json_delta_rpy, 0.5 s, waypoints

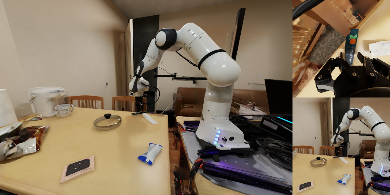R 482 -373 16, -3 2 -100, -61 79 3, 57. Camera 274 512 388, 15 -96 -23, -99 -16 1

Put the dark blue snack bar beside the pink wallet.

{"arm": {"position": {"x": 0.3, "y": -0.1, "z": -1.0}, "rotation": {"roll": -0.9, "pitch": -1.3, "yaw": -0.3}, "grip": 0.21}}
